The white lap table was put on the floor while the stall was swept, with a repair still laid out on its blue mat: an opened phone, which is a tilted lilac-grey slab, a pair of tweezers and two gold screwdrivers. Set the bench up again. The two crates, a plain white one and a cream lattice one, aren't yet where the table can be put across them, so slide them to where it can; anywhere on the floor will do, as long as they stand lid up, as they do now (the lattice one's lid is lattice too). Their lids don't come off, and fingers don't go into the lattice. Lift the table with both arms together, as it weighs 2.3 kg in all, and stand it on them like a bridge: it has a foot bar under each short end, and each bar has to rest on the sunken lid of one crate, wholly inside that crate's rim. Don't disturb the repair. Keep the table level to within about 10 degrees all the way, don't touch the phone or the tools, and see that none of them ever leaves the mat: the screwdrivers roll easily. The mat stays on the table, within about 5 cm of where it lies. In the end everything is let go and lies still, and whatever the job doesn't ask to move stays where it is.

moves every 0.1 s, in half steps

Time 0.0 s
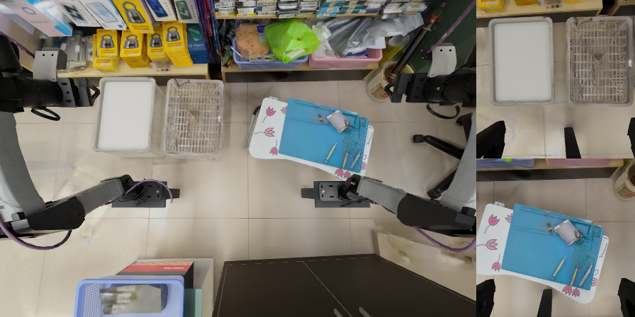C581 R611635317502589546600499498090 L388634319501588547600500498090

R493508502 L499508502
R487518502499500502500 L498514506
R470540503497500503500 L497532511496500501500
R453554505498500506500 L496542522496500501500
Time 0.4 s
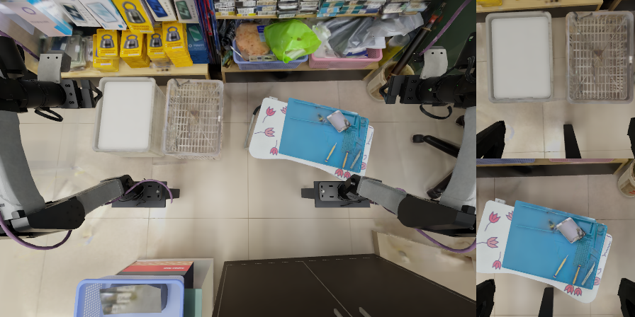C581 R608640318500590544600500499090 L389638318501590544600499498090

R458542506500502506500 L495536524
R459542511502506507500 L492542527498500501500
R457542516505508506500 L491544531
R447556515502506507500 L490552533498500501500
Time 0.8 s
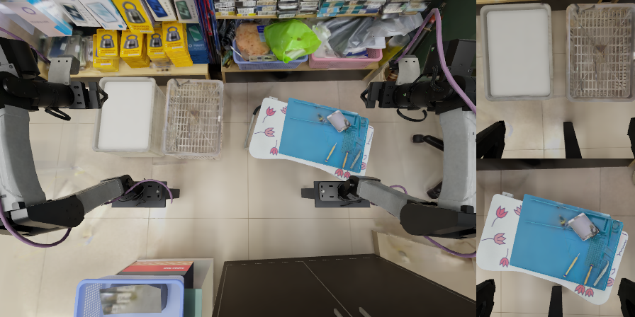C581 R600650318497591541600503500090 L388645320502591540600499498090

R465536512503506505500 L493536529
R468534517505508504500 L493536531
R461538519505508504500 L491540531501500502500
R447556517501504504500 L491552531498500501500
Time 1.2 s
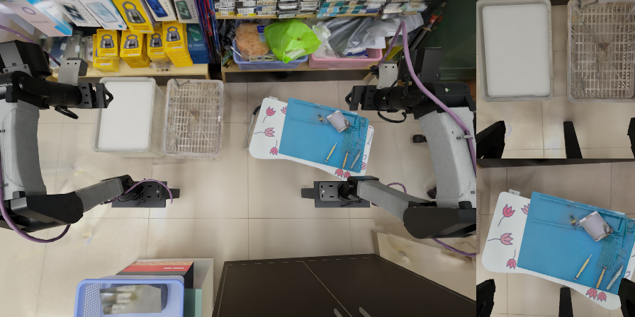C581 R593658320495591540600506500090 L387652323502593538600499498090

R462538514501506504500 L492536527
R465538521503508505500 L491538529499500502500
R458546521501508504500 L493540529499500502500
R444562519499506504500 L493554529497500503500
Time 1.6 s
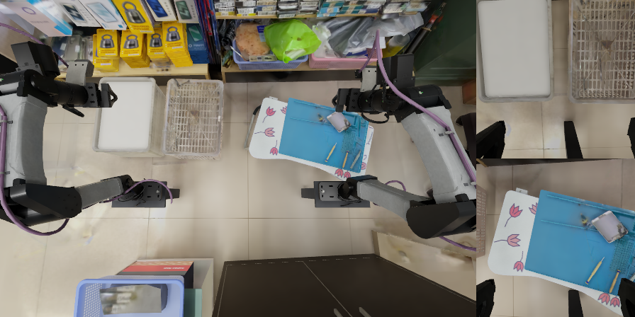C581 R586665321493592540600508500090 L386659326502594535600499499090

R460546515499506504500 L492542525
R461542519501508502500 L492542525499500502500
R456542522503508503500 L494542527499500502500
R442558520501506504500 L493554529498500501500
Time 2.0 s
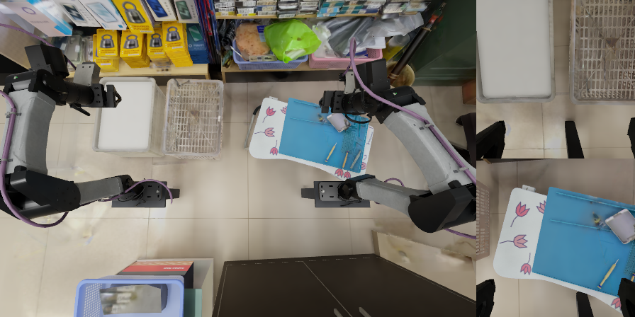C581 R578673323491592538600510499090 L386666328501595532600499499090

R459546513 L495542524
R460542515501506502500 L494542525498500501500
R452540519503508503500 L494542527499500502500
R438554519 L495556530496500501500
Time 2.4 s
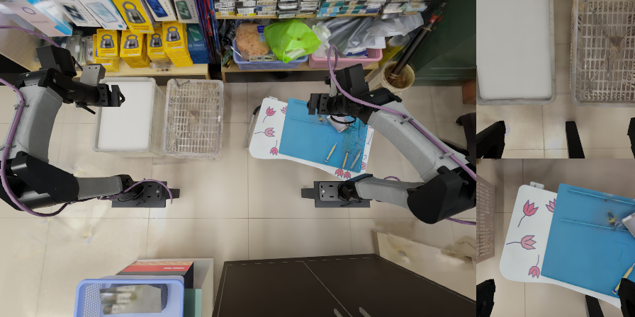C581 R570680325490592537599511499090 L385673331501596529600499499090

R457544512498506501500 L496546520
R459542513499506502491 L496544522498500501491
R452540515501508502491 L497544524498502501491
R438552513501506502495 L496558526495502503495
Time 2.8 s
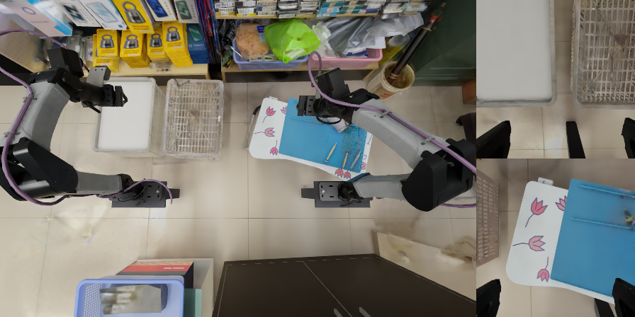C581 R561688326489593536599513499082 L384680334501596526600499499081

R454542507 L496548520
R455538510502506501495 L497548518496500501494
R449538510502508501495 L497546522498500501494
R434550509 L496558526496500501500
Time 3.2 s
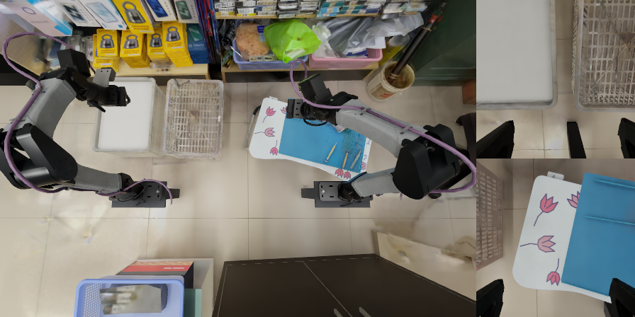C581 R553696326489593534599513498077 L383687336501597523600499499076

R450536508 L499548518
R447526515505506504494 L499548518496502501495
R439520521507506504494 L498548520495502503495
R425532521505506504500 L497558524493502502500
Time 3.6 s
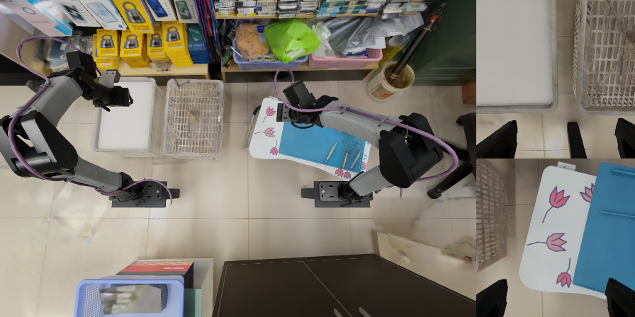C581 R544702326488594533599513498072 L383695338502598519600499499072

R442526514503504503500 L499546518494502500500
R445526510503506503494 L497540522498502501494
R443526510505508504494 L497538530499502502494
R428536512504506501500 L496548534497502503500
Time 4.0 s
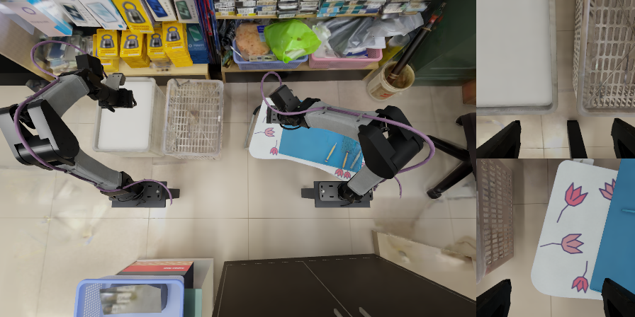C581 R535708326487593533599515498066 L382702339502599515600498499066

R442530505 L497538530
R444528504504506501494 L497536530498502501494
R443528504504508501494 L497538532498500501494
R428536503504506501500 L496550534498500501500
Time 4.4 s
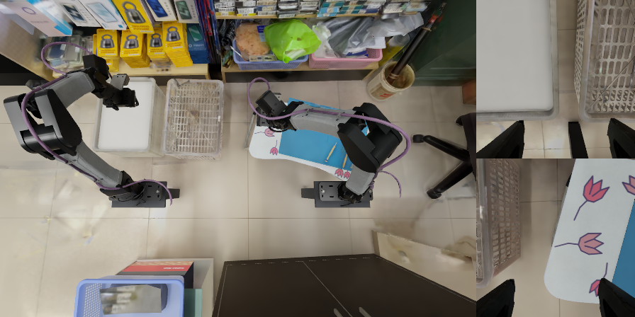C581 R525714325486593533599516497061 L382709343502599512600498499061

R444530500 L497540524
R447530496502506501495 L497540522496502501494
R445532496502506501495 L498540529498502501494
R430540496504506501500 L496552534495502503500
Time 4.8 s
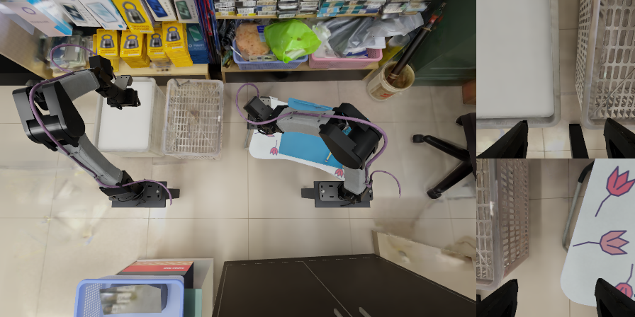C581 R515719324485593533598517497056 L381716345502600509600498499055

R448532493 L498544520
R449534489 L499544518495502503500
R446534492502506499500 L498546520496502501500
R431542492502506499500 L498554527496500501500
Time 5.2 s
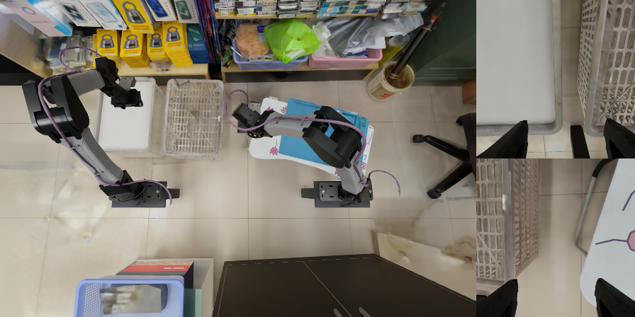C581 R505724322483593533598519498056 L380723348502600506600499499055

R453536488501506496500 L501544519
R456538480501506496500 L500546515494502500500
R458542481501506496500 L499548516495502503500
R443550481501506496500 L497558522493502502500
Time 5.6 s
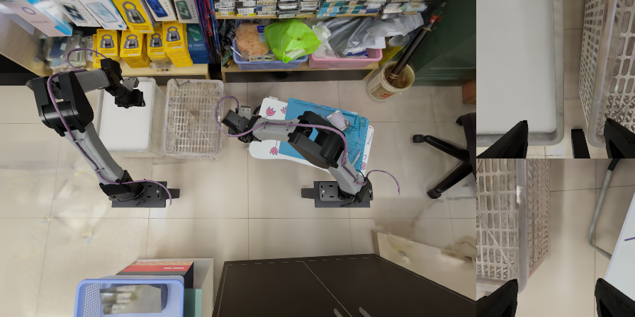C581 R495730319481592534598521497056 L380730350501600504600499499055

R462542482500504494500 L501548511493502502500
R465544479500504494500 L502550509494502500500
R463546478500506494500 L501550511496502501500
R451556477502506494500 L501560517496502501500
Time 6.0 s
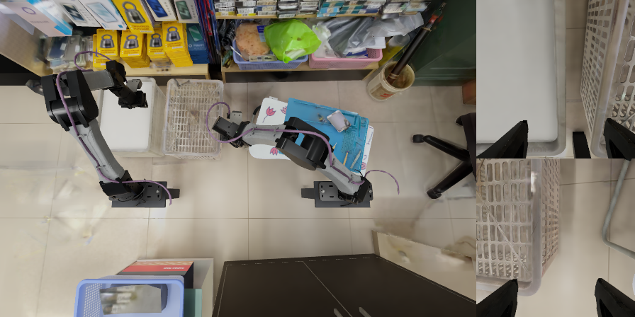C581 R485735316480592534597522497056 L379737352501600501600499499055

R469548478500504492500 L502550509
R475554472500504492500 L503552505
R480556477500504492500 L503550505496502501500
R474562482502506492500 L502554509
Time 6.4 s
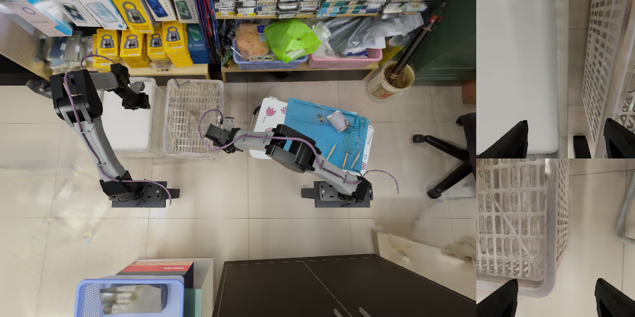C581 R478742312479592533597523497056 L379744353501600500600499499055

R480560482502504492500 L503552505
R494554486500504492500 L504546499
R505546491500504492500 L504538501
R511542499502504492500 L503532503
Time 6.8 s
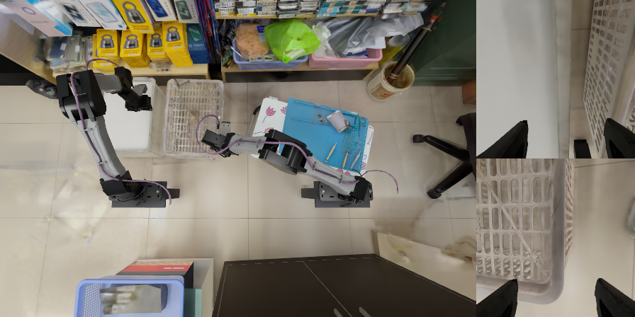C581 R474749310479592533597523497056 L379750353502600499600498499055

R511538499502504492500 L503528503
R510536501502504492500 L504526501
R508532500502502492500 L504526499
R508530500504502493500 L505526497
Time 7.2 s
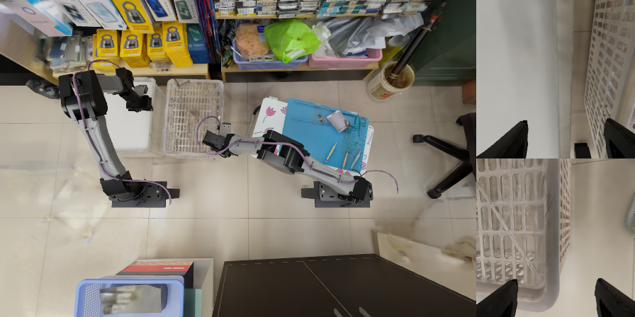C581 R475753310481592533598522496056 L379752354501600500600499499055

R508530500504502493500 L505526497
R508530500504502495500 L505524497
R506524500504502495500 L505520497
R506518500504502495500 L505518497
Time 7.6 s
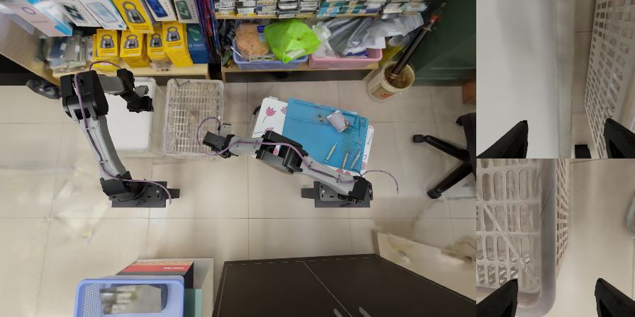C581 R475755310481593533598521496056 L379754354501600500600499499055

R504514499 L505514497
R504512499 L505514497
R507514498504502495500 L506514495
R509514498502502494500 L506514495
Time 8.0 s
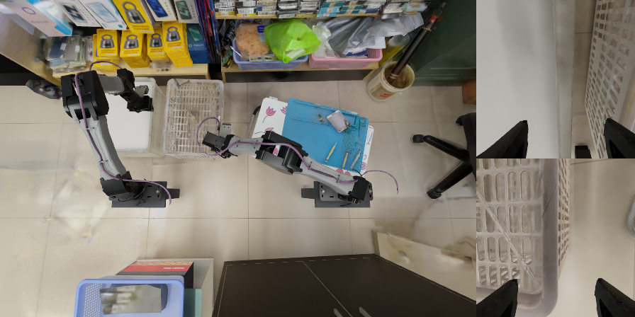C581 R475756310481592534598521496056 L379754354501600500600499499055

R509512498 L504514493
R508508500 L502508494
R506502500
hold
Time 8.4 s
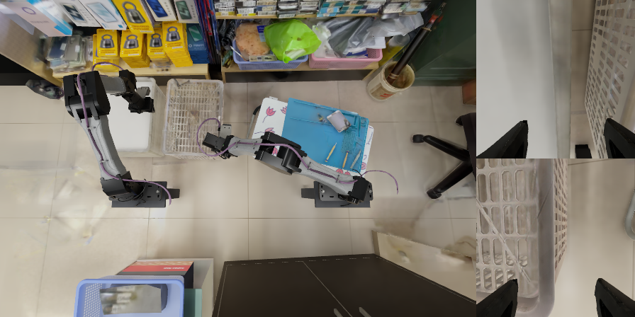C581 R475757310483592534598520495056 L380756353501600499600499498055

hold
hold
hold
hold
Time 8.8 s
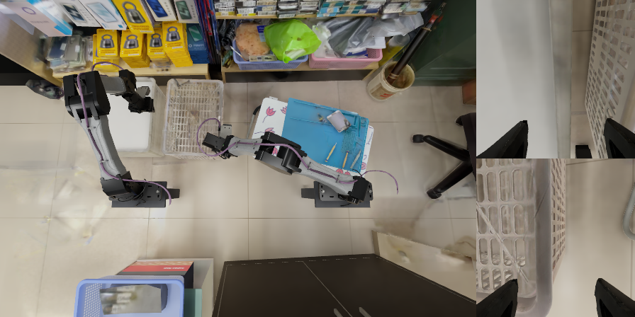C581 R476757310483592534598520495056 L380756354501600499600499498055

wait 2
R493508504 L500510500
R488518507 L500522500
R481534513 L500538500
R485546514 L499548498
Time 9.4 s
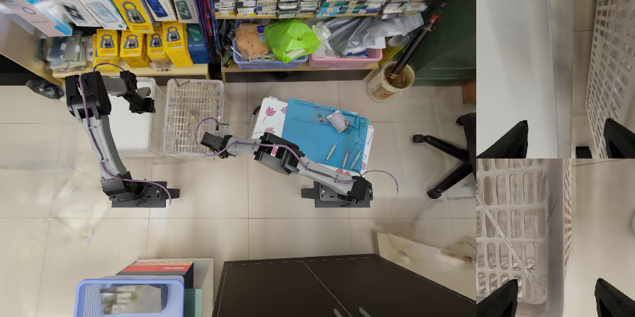C581 R472759311481592535598522495056 L380759353501600498600499498055

R494550513 L499548498
R503536509 L499530502
R504526507 L498522506
R502520509 L498518508
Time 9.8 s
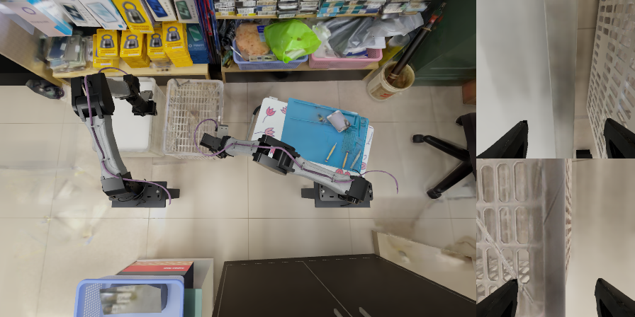C581 R471765312483592534598520495056 L380764353501600498600499498055

R497520511 L498520508
R501524511 L499524502
R505526510 L501524498
R508520509 L499516498
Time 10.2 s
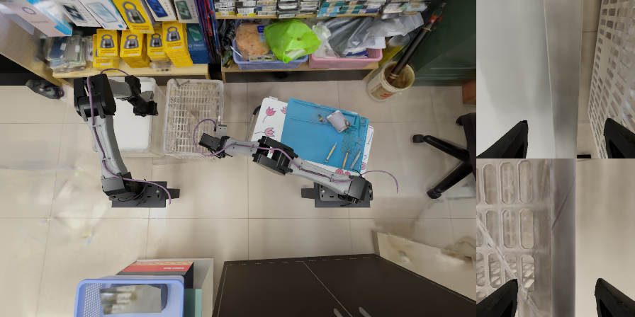C581 R469767312482592535598521495056 L380767353501600498600499498055

R509518511 L500516500
R507518512 L499516502
R505514512 L499514502
R507512511 L499510498
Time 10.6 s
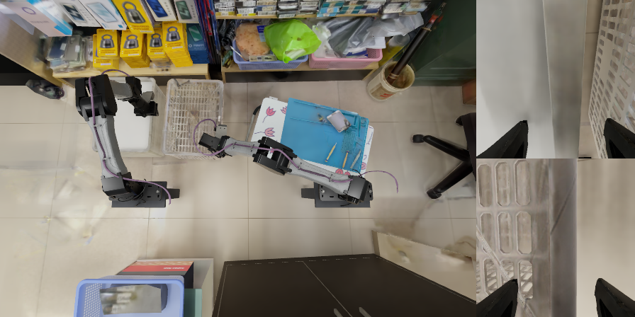C581 R469769313482592535598521495056 L380769353501600499600499498055

R510510507 L499506498
R508508507 L500504500
R508508507499500498460 L500504500500498500460
R508508507499500498460 L501504498500498500460
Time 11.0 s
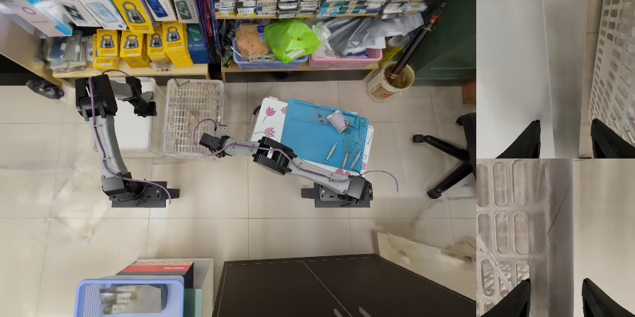C581 R470769313483592534598520495027 L380769354501600499600499498026

R507506506501500498463 L501504498500498500463
R503504505500500500483 L499504498500500500484
R503504505500500500483 L499504498499500502486
R503504505500500500483 L499504498500500500486
R503504505 L499504498500500500486
R503504505 L499504498
R503504505 L499504498
R501504502 L499504498
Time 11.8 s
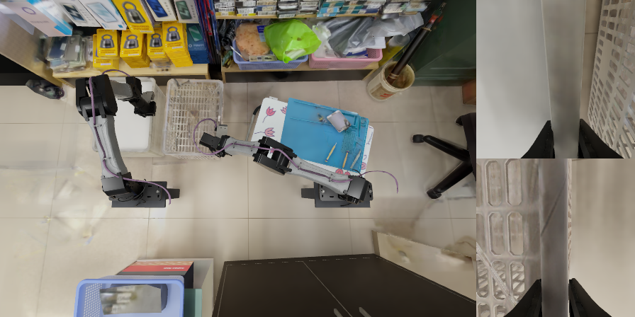C581 R470769313484593534598519495018 L380769354501600499600499498015

R501504502 L501504498
R501504502 L501504498
R501504502 L501504498
R501504502 L499504498
R501504502 L499504498
R502504501 L501504498
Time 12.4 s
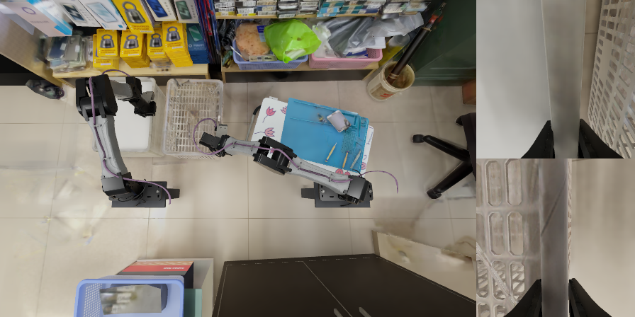C581 R470769314484593534598519495018 L380769354501600499600499498015

R502504501 L501504498
R502480501 L501490498
R502458501 L499474498
R502444501 L499466498
R498428501 L501456498
R494428500 L497456497
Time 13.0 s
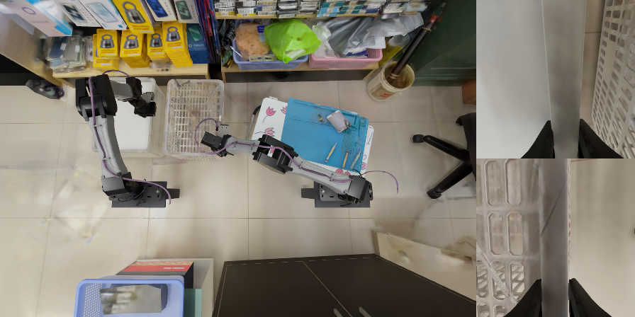C581 R473769314484593534598518497018 L380769353500600499600500498015

R490430499 L492458493500498500490
R489430495501500504490 L478458483
R490430493502498507490 L466458473500494500490
R495432488502496507490 L446460457500490500490
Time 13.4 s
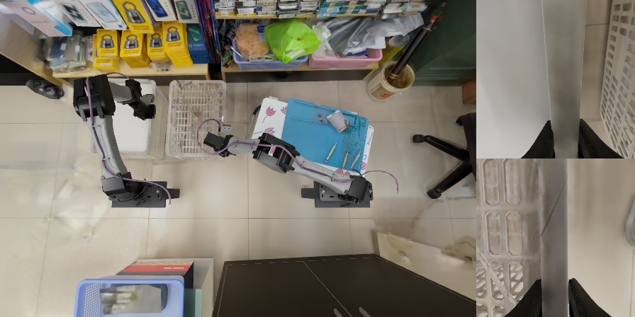C581 R477769312486594533599515498017 L379769349500600499600500495015

R494432486503494509490 L430460448501486498490
R483432488503496511490 L437462458500486500490
R481434488503494511490 L434466455500484500490
R477434485504492514490 L435468451500484500490
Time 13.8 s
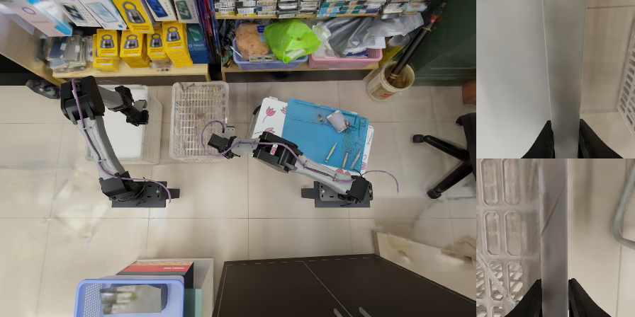C581 R482769310487594532599514500017 L370768341501600498600499499015

R480436482504492514490 L438466450502486501490
R480436482504490514490 L431466444500484500490
R478436483504490516490 L426468442502484501490
R477438480502490515490 L430468448502484501490
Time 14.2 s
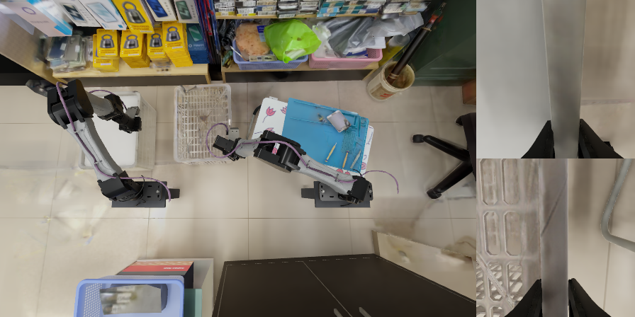C581 R487769308487594531599512503017 L361768332501600499600499502015

R477438479502490515490 L429468445502484501490
R475438478502488515490 L431470444502484501490
R470438483501490517490 L444468456502486501490
R465440483503490518490 L449468460502488501490
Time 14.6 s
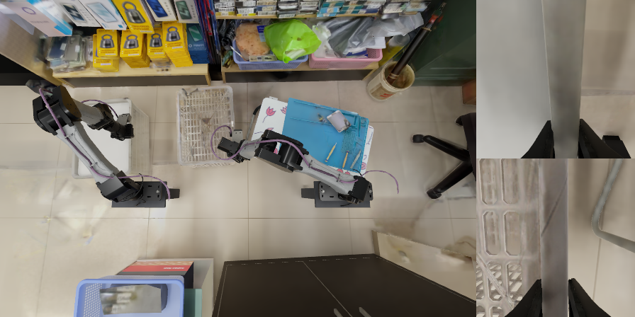C581 R492769306487594531599512507017 L353768323501600498600499507015

R463440485503490518490 L453468467502488501490
R458440485503492518490 L463468476502490501490
R453440488501492517490 L468468482502490501490
R451440489501494517490 L473468486502490501490
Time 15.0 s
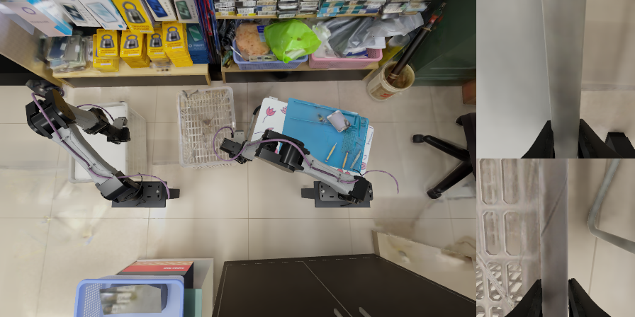C581 R494769305486594531599512508017 L349768319501600499600499508015

R451440489501494517490 L478468491502492501490
R449440489501494517490 L481468494502492501490
R448440491501494517490 L484470497502490501490
R448440491501494517490 L485470500502490501490
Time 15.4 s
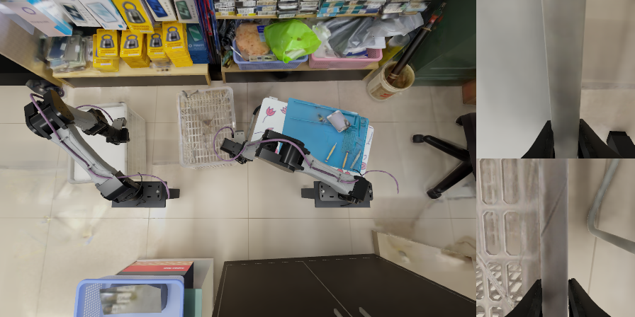C581 R494769305486594531599512509017 L348768318501600499600499508015

R448450491501494517490 L485474500502490501490
R448458491501494517490 L485480500502490501490
R448466493501496517490 L485484500502490501490
R447466495503496518490 L489484503502492501490
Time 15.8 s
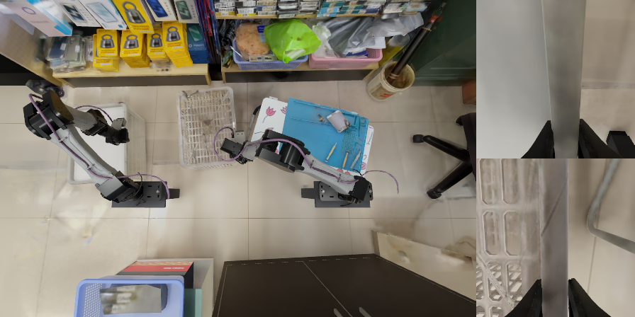C581 R494769304486594531599512509017 L348768318501600499600499508015

R447472495503496518490 L489488503502492501490
R447478495503496518490 L489490503502492501490
R445482494503496518490 L489494503501492502490
R445488494503496518490 L489498503501492502490
R445492494503496518490 L489498503502492501490
R445492494501496517490 L488498505502492501490
R448490493501496517490 L489498503502492501490
R450490493503496518490 L489498503502492501490
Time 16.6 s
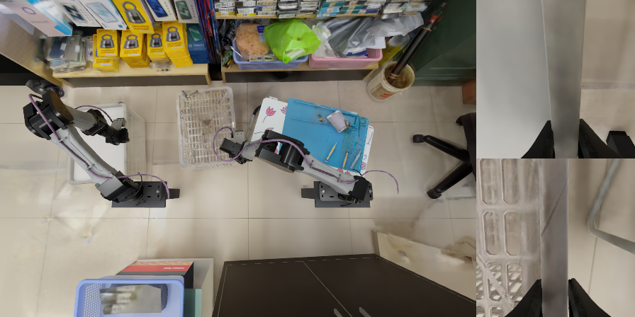C581 R494769305486594531599511509017 L348768318502600499600499508015

R452490492501496517490 L489498503502492501490
R452490492501496517490 L489498503502492501490
R452490494501496517490 L491498503502492501490
R452490494501496517490 L495500503500494500490
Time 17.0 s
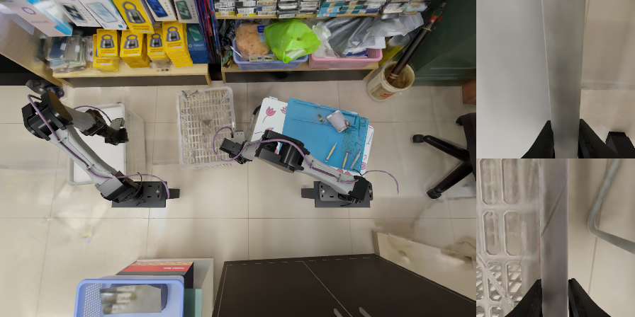C581 R494769305486594531599511509017 L346767318502600499599498510015

R452490492501496517490
R454490492501496517490
R456492493501496517490
R456490493501496517490
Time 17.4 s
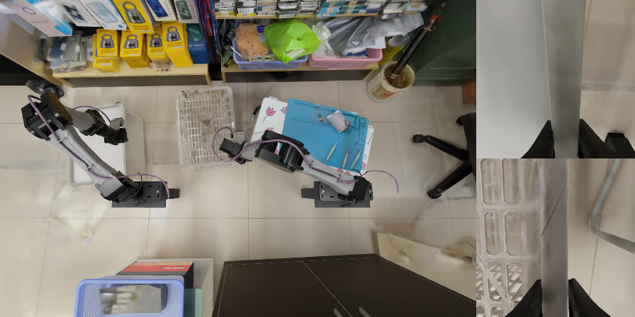C581 R493769305486594531599512509017 L346768318502600499599499512015

R458490494501496517490
R458492494501496517490
R458490494501496517490
R454488492501496517490
R448486493501494517490
R440484492499494516490
R436482491499492516490
R440480490499492516490
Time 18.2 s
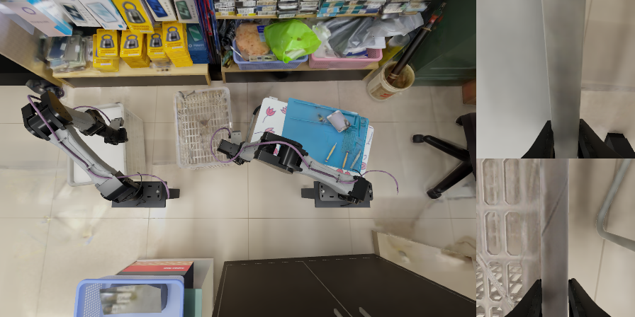C581 R490769304484593532599513511017 L346768318502600499599499512015

R447478490498492514490
R448476493498494512490
R446474492498494512490
R452474494498494512490
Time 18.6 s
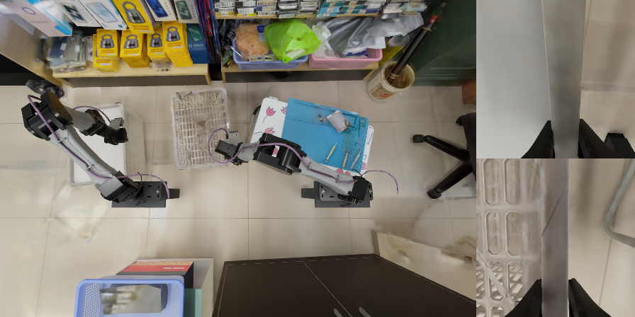C581 R487769304483593532598514512017 L346768318502600499599499512015

R456474495498494512490
R457472496498494512490
R457472496498494512490
R459472496498494512490
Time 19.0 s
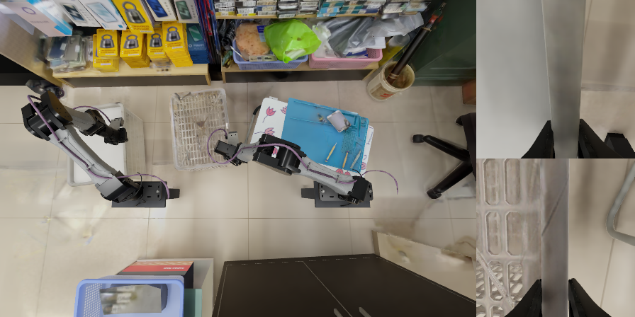C581 R486769303483593532598514512017 L346768318502600499599499512015

R461472497498496512490
R461472497498496512490
R461472497498496512490
R461472497498496512490
R463474497498496512490
R465474500499496510490
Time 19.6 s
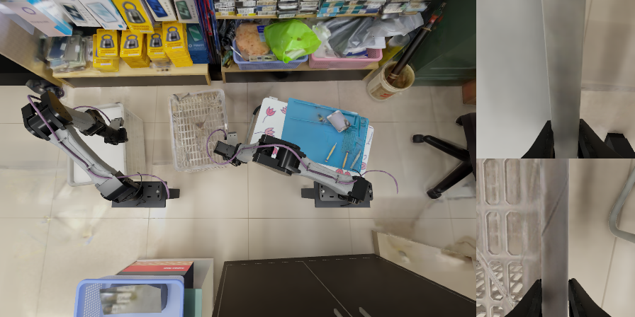C581 R485769302482593531598514514017 L346768318502600499599499512015

R470476503499498510490
R475476507500500508490
R480478511502500509490
R483480509502502507490
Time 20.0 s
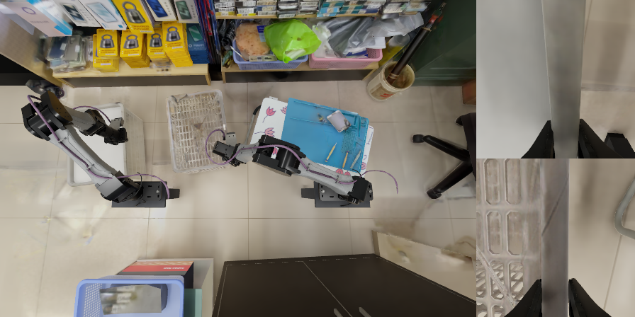C581 R483769302481594529598516515017 L346768318502600499599499512015

R484480510502502507490
R484482510502502507490
R493488508502502507490 L500500500500500500532
R500496506502502507490 L498500499500500500532
R507502506503500505490 L500492500500502500525
R513506506 L501484498
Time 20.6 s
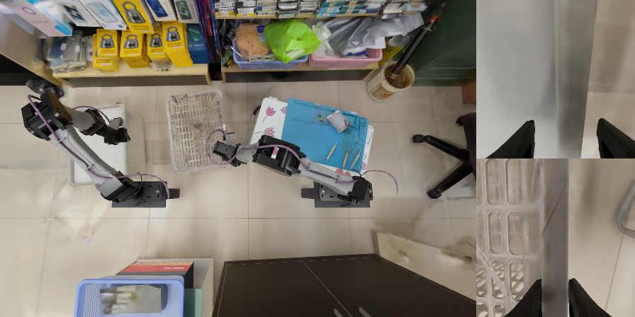C581 R483769301479593529597517515018 L345767318501600499599499514045

R510504507503502505530 L503462497
R510502507501502502529 L503440497
R514492508502504499523 L502412501
R543498509505506485500 L500396508503506503500
